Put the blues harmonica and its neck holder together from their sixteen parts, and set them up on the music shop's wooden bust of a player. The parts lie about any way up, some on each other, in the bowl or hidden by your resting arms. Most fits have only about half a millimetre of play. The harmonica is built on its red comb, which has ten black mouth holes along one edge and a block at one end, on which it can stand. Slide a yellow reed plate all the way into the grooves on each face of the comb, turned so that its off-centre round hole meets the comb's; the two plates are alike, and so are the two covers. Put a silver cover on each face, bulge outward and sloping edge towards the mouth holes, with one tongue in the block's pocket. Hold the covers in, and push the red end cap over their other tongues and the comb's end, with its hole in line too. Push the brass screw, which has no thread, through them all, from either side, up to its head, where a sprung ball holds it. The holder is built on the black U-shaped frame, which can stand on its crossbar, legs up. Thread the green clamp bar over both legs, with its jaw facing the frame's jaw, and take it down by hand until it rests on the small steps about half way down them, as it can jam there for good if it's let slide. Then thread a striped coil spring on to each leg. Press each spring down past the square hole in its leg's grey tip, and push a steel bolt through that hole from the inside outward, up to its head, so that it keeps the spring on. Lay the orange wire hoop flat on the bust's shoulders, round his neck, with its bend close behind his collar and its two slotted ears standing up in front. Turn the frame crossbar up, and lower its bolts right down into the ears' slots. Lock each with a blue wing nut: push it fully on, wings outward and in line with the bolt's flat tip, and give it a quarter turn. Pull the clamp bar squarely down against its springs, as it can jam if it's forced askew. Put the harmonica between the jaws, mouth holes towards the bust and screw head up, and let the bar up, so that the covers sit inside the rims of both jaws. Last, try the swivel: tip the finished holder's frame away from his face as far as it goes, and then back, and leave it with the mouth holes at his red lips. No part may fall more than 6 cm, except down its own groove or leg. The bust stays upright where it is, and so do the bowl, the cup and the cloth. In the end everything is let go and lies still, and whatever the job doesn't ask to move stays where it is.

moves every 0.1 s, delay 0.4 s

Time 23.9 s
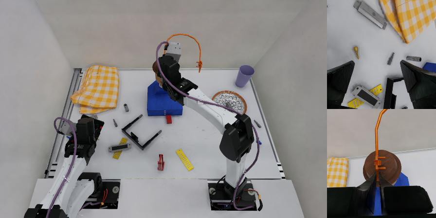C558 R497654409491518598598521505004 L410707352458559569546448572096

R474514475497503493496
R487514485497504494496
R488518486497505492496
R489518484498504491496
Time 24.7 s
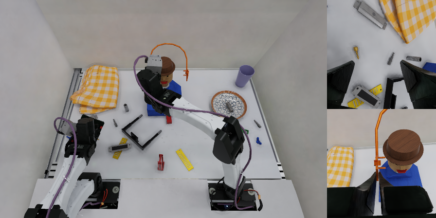C558 R482659396491520598599514506004 L410707352458559569546448572096

R502510528500505493496
R504518527499504495496
R505524522499503497496
R503525516
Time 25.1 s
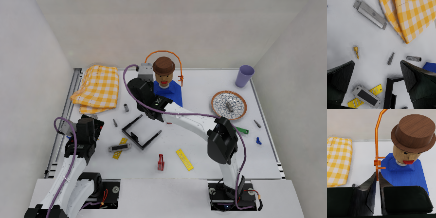C558 R475667393492523597600507507004 L410707352458559569546448572096

R500532509497501500496
R499543503494500499496
R499549499492500499496
R500537499493500500496
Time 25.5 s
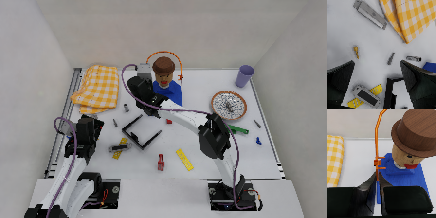C558 R476675400496525597600501504004 L410707352458559569546448572096

R501535496490501501496
R502530494488502502496
R503532492486502501496
R503530492486502500496
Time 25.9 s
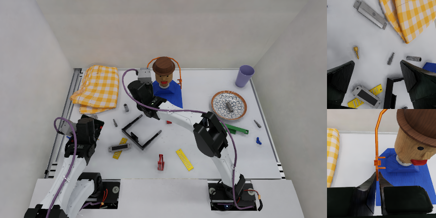C558 R475687401496530595600499504004 L410707352458559569546448572096

R503524492485502500496
R503515493486502501496
R503509493487502501496
R504507493488502500496
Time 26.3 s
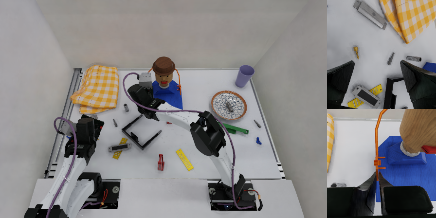C558 R475697400496539592600500505004 L410707352458559569546448572096

R505508493488502499496
R505509492487502499496
R506508491487502499496
R507506491487502499496
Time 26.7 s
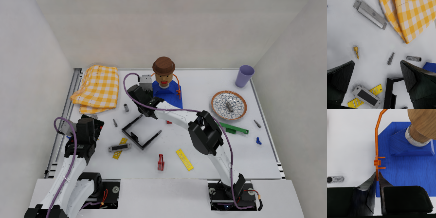C558 R475703398495550587600501505004 L410707352458559569546448572096

R507503492490502499496
R507501494493503499496
R506500496496503499496
R505498498497503499496
